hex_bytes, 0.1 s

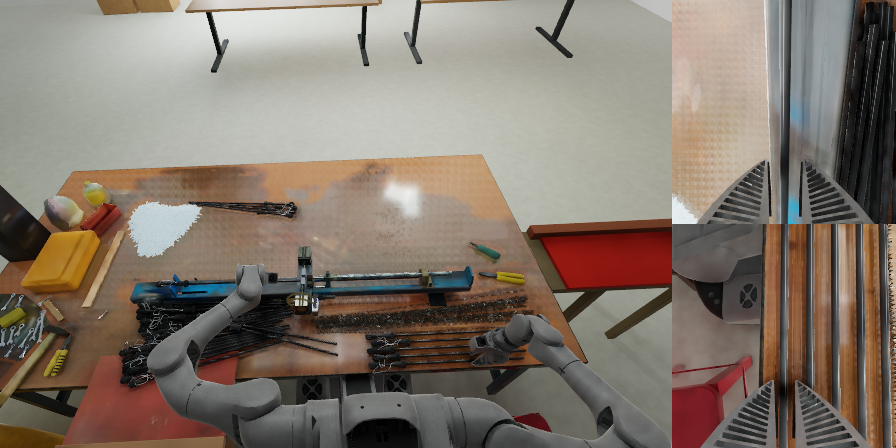R 479 1273 422, -18 98 5, -5 -6 100, 16. L -373 1182 704, -27 86 43, 2 46 -89, 29. Camera 1295, -2 76 65, 100 2 0

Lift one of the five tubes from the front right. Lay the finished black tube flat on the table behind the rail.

7FD806800800800800FFF800800800800800800FFF
